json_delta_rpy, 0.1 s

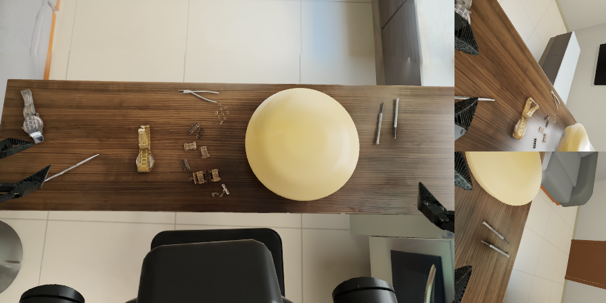R 265 -445 136, 77 30 -57, 36 -93 0, 95. L 319 360 70, 53 -65 -54, -79 -61 -4, 59. Camera 160 -19 840, 20 -2 -98, -2 -100 2

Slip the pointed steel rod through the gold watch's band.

{"left": {"position": {"x": -9.5, "y": 1.8, "z": -3.7}, "rotation": {"roll": 0.3, "pitch": 0.4, "yaw": -2.3}, "grip": 0.60}}
